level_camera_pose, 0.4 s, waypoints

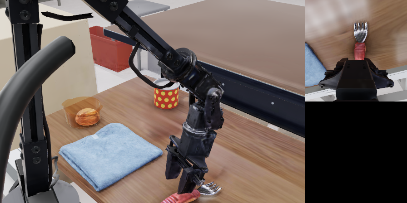R 43 375 396, -23 96 -13, 45 -2 -89, 34. Camera 418, 0 50 87, 100 0 0
R511594349477596487545498411034

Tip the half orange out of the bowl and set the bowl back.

R484588375446584492520504402034
